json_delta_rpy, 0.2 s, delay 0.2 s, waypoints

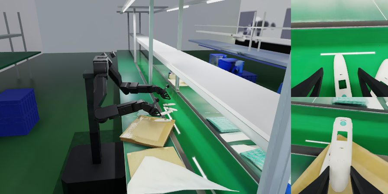R 446 -366 123, 81 9 -58, 13 -99 3, 35. L 647 125 76, 80 -2 -60, -3 -100 -1, 63. Camera 139 -1820 810, 13 93 -34, 99 -13 0

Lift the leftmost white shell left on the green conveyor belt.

{"right": {"position": {"x": -5.1, "y": -11.2, "z": -22.4}, "rotation": {"roll": 1.2, "pitch": 0.5, "yaw": -6.2}, "grip": 0.28}, "left": {"position": {"x": 0.0, "y": -4.2, "z": -33.1}, "rotation": {"roll": -0.5, "pitch": 1.6, "yaw": 3.5}}}
